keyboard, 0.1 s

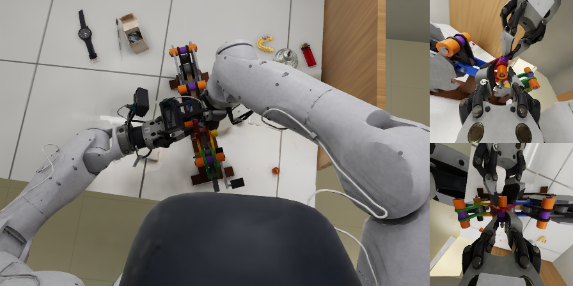R -34 801 233, -33 94 -11, -24 2 97, 12. L -68 827 225, 97 -2 24, 20 -50 -84, 23. Camera 1030, 0 98 21, 100 0 0

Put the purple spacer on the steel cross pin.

R> x12 L> d2 x23
